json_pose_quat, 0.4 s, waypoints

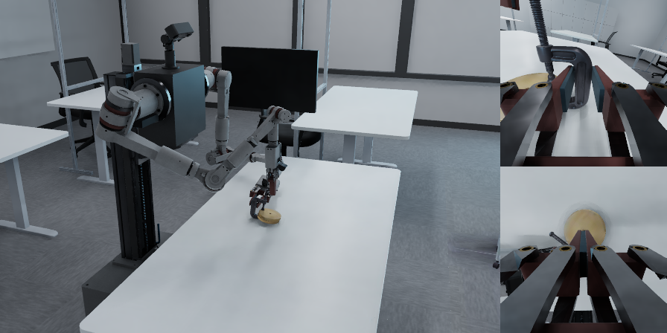R 432 -10 128, 2 -1 -100, 0 -100 1, 0. L 357 -7 64, -2 -99 -12, -98 -1 19, 22. Camera 954 -1671 865, -33 88 -34, 94 35 0
{"right": {"position": [0.432, -0.010, 0.128], "rotation": [0.004, 1.000, 0.001, 0.008], "gripper": 0.000}, "left": {"position": [0.357, -0.007, 0.064], "rotation": [0.516, 0.575, -0.480, 0.416], "gripper": 0.022}}

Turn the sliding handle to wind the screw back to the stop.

{"right": {"position": [0.417, 0.008, 0.131], "rotation": [0.004, 1.000, 0.002, 0.005]}, "left": {"position": [0.356, -0.007, 0.064], "rotation": [0.515, 0.573, -0.482, 0.417], "gripper": 0.000}}
